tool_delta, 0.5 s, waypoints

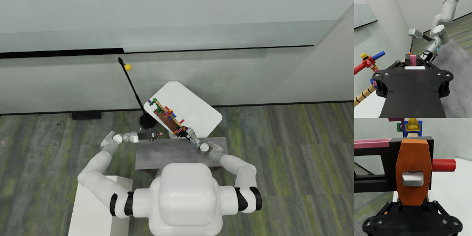R -2 1274 437, -66 25 70, 73 0 69, 24. L -138 1118 345, 98 11 15, 10 41 -91, 11. Camera 1368, -2 93 38, 100 2 0

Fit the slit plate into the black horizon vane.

R500500500500500500476 L509482558556523471489
